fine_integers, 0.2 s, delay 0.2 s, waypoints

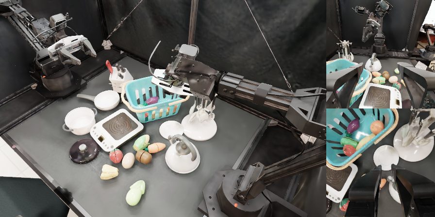R 93 -157 243, 46 31 -83, 38 -92 -14, 22. L 3 170 295, 0 -100 -3, -100 0 9, 70. Camera -362 -452 730, 55 43 -72, 61 -79 0
9309,-15679,24323,-27539,-4830,-7710,2159,308,16973,29539,12665,-11632,11300,7028

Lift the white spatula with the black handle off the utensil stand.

10796,-15126,23924,-29524,-1629,-9681,2086,309,16972,29556,12659,-11627,11303,7028
